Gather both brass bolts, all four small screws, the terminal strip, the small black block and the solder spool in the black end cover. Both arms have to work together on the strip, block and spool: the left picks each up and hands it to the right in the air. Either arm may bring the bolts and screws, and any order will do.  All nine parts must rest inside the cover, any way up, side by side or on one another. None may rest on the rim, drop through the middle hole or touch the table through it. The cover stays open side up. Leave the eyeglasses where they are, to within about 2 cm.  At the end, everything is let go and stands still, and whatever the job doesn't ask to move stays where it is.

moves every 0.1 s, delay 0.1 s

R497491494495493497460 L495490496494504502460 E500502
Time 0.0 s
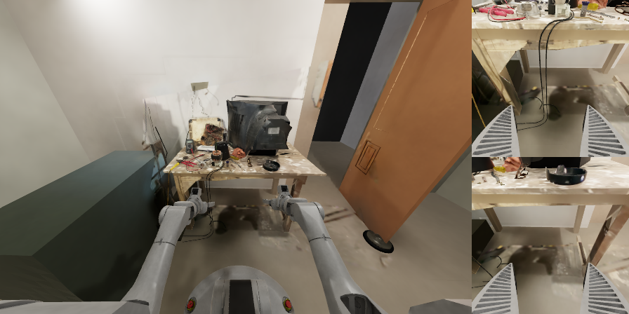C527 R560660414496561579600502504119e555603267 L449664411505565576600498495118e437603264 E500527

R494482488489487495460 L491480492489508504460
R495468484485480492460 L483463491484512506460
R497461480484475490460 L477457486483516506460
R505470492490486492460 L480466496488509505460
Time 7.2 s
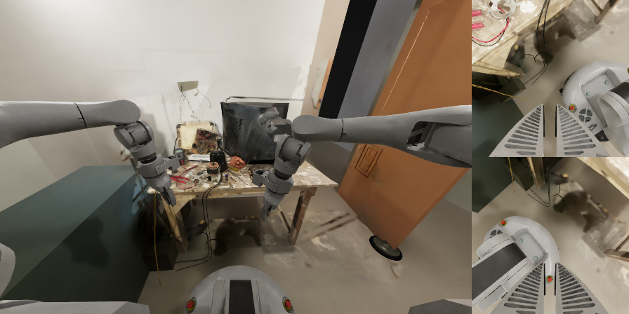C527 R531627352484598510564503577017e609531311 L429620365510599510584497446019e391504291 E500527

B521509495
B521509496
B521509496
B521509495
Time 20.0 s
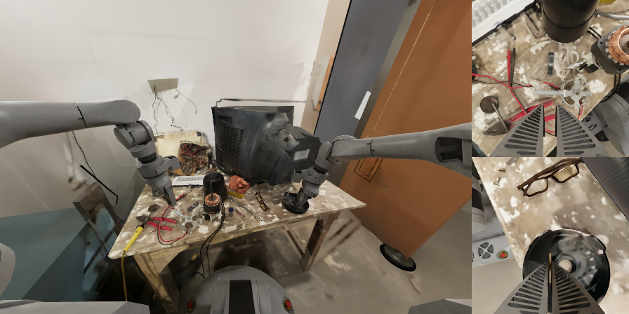C526 R579640384476597505522500598003e618529301 L427616364510599510584497447019e389501291 E500527

hold
hold
hold
hold
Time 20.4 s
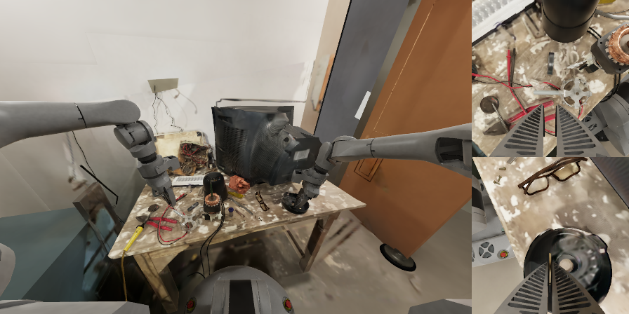C526 R579640384476597505522500598003e618529301 L427616364510599510584497447019e389501291 E500527

hold
R499500501500500501510
R499500500500500501510
R500501500500500500507
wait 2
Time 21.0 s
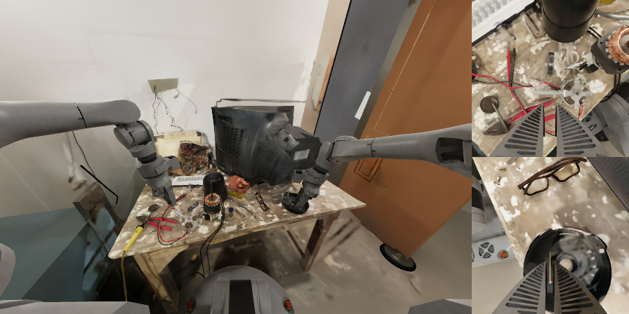C526 R579640384476597505522500598011e618529300 L427616364510599510584497447019e389501291 E500527

hold
R502487499
R503474498
R500469498502499500500
R495471497504498499500
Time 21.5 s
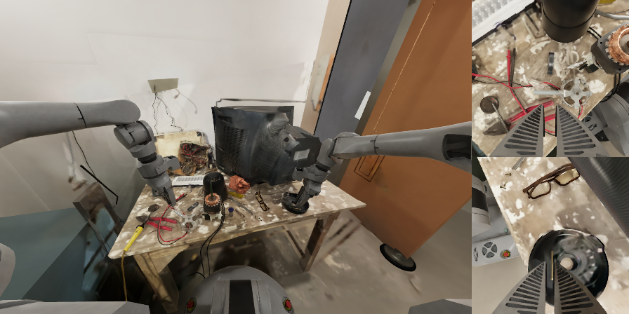C526 R579636383475597504522501598011e619528300 L427616364510599510584497447019e389501291 E500527

R482479491507498499500
R471484488510497499500
R456491482509496499500
R446494480508495498500
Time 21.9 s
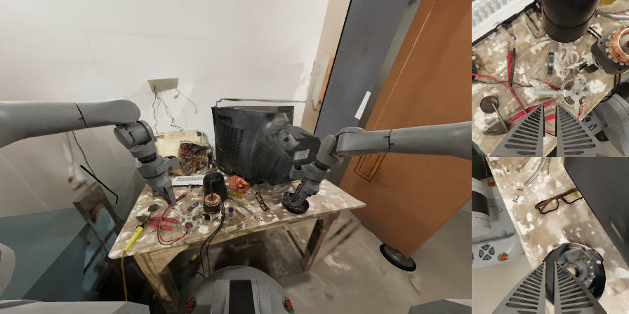C526 R570628378477596513518491598011e623524295 L427616364510599510584497447019e389501291 E500527

R438499479503493496505
R435502480498492494505e471502540
R433508482494492492500e455505553
R433516478491492491500
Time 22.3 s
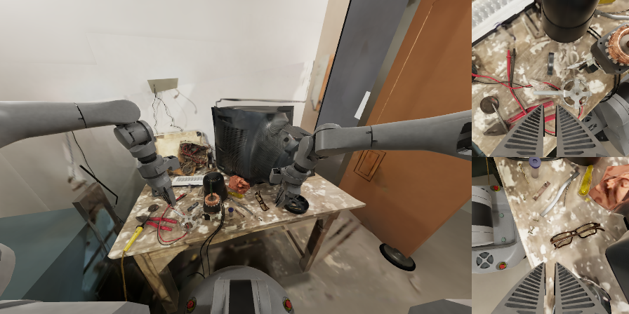C526 R546627372481597515509486599015e615523303 L427616364510599510584497447019e389501291 E500527

R435515483492491492500
R436512487492491493500
R445512489493493494500
R451511492495494495500
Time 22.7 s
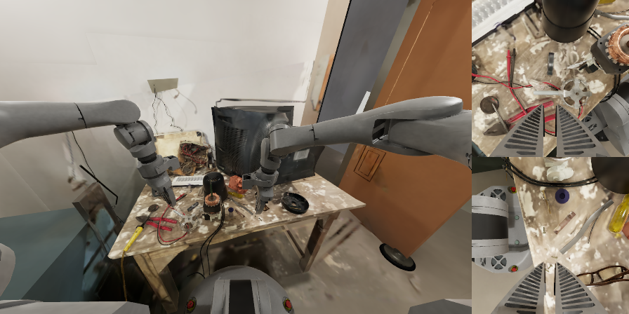C526 R525631367490599504498496600015e595524320 L427616364510599510584497447019e389501291 E500527

R465513493497496497500
R475515495498496498500
R488515498
R494515499
